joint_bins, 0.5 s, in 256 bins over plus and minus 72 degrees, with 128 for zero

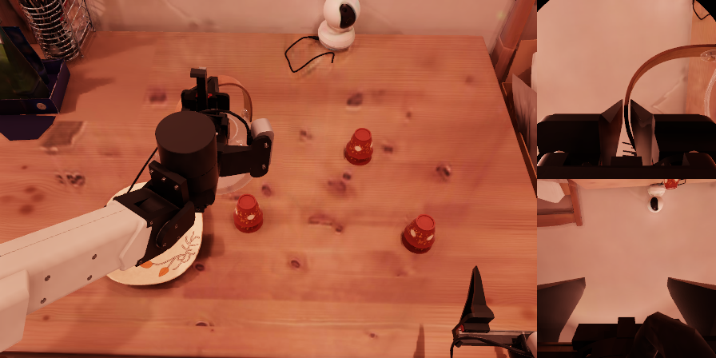R joints 0 2 1 0 0 2, 246 -307 186, 100 0 -3, 1 100 5, 88. L joints -35 102 68 30 -31 91, 492 75 278, 100 -6 -7, -7 6 -100, 7. Camera -12 -10 769, 58 1 -82, 0 -100 -1

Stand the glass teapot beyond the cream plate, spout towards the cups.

128 128 128 128 128 128 255 132 148 149 128 96 128 0
